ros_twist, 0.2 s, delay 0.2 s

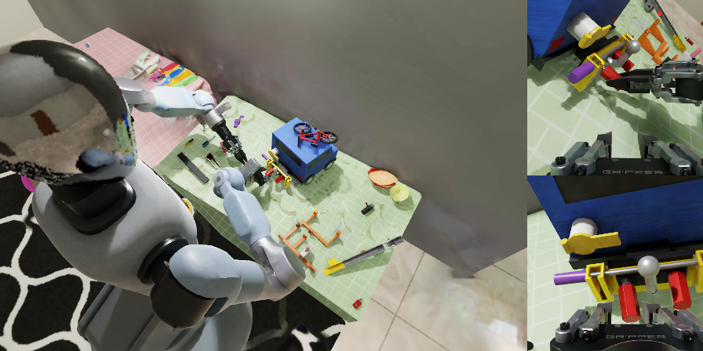R 531 68 47, 73 5 -69, -14 -97 -21, 31. L 499 170 65, -8 -85 -53, -79 -27 55, 27. Camera -15 -393 1122, 41 36 -84, 67 -75 0

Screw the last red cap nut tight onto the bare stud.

right_twist: {linear: {x: 0.002, y: 0.003, z: 0.000}, angular: {x: 0.00, y: 0.00, z: 0.00}}
right_gripper: {position: 0.011}
left_twist: {linear: {x: 0.000, y: 0.000, z: 0.000}, angular: {x: 0.00, y: 0.00, z: 0.00}}
left_gripper: {position: 0.027}
